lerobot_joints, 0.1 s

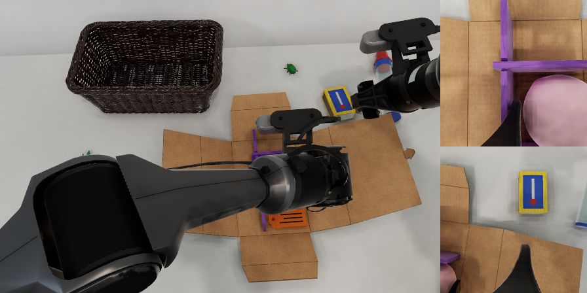R joints 13 93 -53 -1 28 2, 369 -229 129, 44 7 -89, 16 -99 0, 62. L joints -64 129 -89 36 51 -89, 288 -78 42, 44 2 -90, 4 -100 0, 70. Camera 6 11 625, 50 4 -86, -1 -100 -5
{"right_j1.pos": 12.5, "right_j2.pos": 93.2, "right_j3.pos": -53.0, "right_j4.pos": -1.4, "right_j5.pos": 27.8, "right_j6.pos": 1.9, "right_grip.pos": 62, "left_j1.pos": -64.5, "left_j2.pos": 128.9, "left_j3.pos": -89.4, "left_j4.pos": 35.6, "left_j5.pos": 51.3, "left_j6.pos": -88.8, "left_grip.pos": 70}

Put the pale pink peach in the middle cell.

{"right_j1.pos": 12.5, "right_j2.pos": 93.2, "right_j3.pos": -53.0, "right_j4.pos": -1.4, "right_j5.pos": 27.8, "right_j6.pos": 1.9, "right_grip.pos": 62, "left_j1.pos": -64.5, "left_j2.pos": 128.9, "left_j3.pos": -89.4, "left_j4.pos": 35.6, "left_j5.pos": 51.3, "left_j6.pos": -88.8, "left_grip.pos": 70}
